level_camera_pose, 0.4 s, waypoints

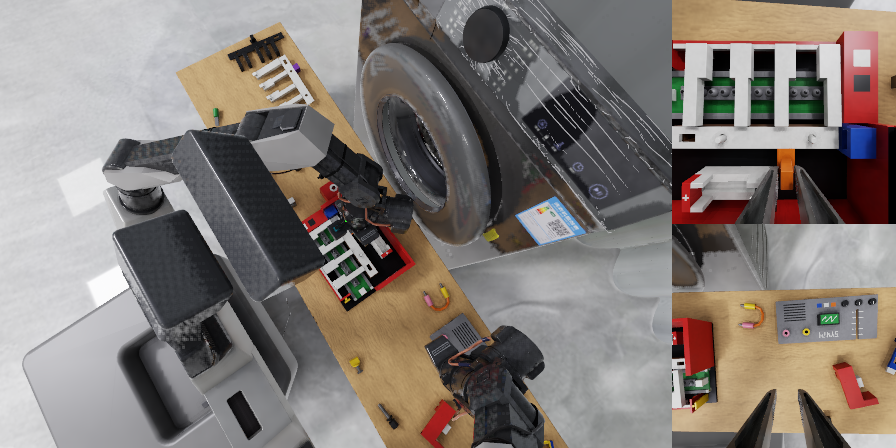R 199 676 -118, 0 100 1, 51 1 -86, 15. L 50 777 181, 1 100 1, -56 0 83, 9. Camera 1167, 0 97 23, 100 0 0
R550669221500600501551501414015 L512694295501600501444500583009

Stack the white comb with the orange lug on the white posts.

R550669221500600501551501414014 L513696295499600500444499583000
